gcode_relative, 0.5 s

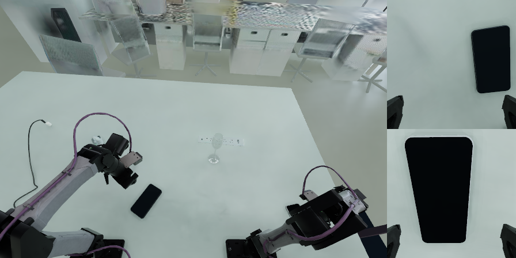R 110 -588 68, -1 -1 -100, 20 -98 0, 90. L 256 218 176, 18 -8 -98, -64 -77 -5, 89. Camera -63 -58 882, 64 -2 -77, 0 -100 2

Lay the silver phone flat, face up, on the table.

T1 G91 G1 X0.1 Y0.1 Z0.5 A0.1 B0.0 C-0.1 S89.6
T2 G91 G1 X-3.4 Y18.3 Z-1.7 A-0.2 B0.2 C4.0 S89.6
